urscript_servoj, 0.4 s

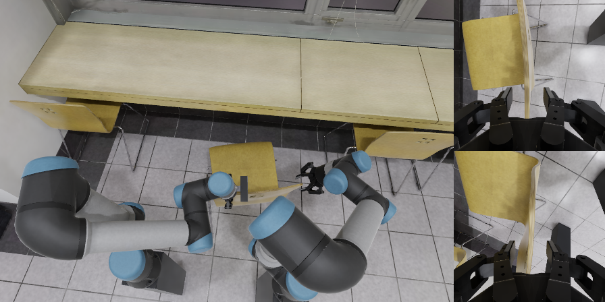R joints -220 -95 127 -102 -66 19, 386 -322 135, 3 52 -86, -90 -37 -25, 42. L joints -252 -99 132 -133 -77 14, 304 -27 150, 26 -9 -96, -96 -9 -26, 42. Camera -101 -55 1213, 49 5 -87, 10 -99 0
servoj([-3.8441, -1.6666, 2.2233, -1.7740, -1.1493, 0.3306]) # right
rq_move(129) # right
servoj([-4.3984, -1.7198, 2.3010, -2.3236, -1.3482, 0.2526]) # left
rq_move(129) # left

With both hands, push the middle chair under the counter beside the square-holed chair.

servoj([-3.8268, -1.6164, 2.2871, -1.9057, -1.1364, 0.3701]) # right
rq_move(130) # right
servoj([-4.3177, -1.6309, 2.3339, -2.4439, -1.4271, 0.3491]) # left
rq_move(128) # left
